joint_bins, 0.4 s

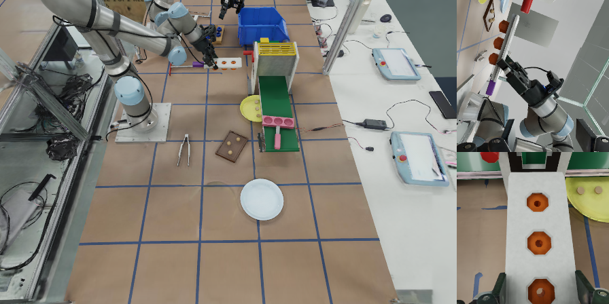R joints 115 -98 140 -160 -103 21, 372 -122 170, 50 -2 -86, -2 -100 1, 69. L joints -64 -113 -108 -148 38 79, 408 186 257, -20 -98 10, 35 2 94, 65. Camera 427 -1124 998, 0 50 -87, 100 -1 -1

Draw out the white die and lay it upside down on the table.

133 133 129 95 127 172 83 128 128 128 128 128 128 191
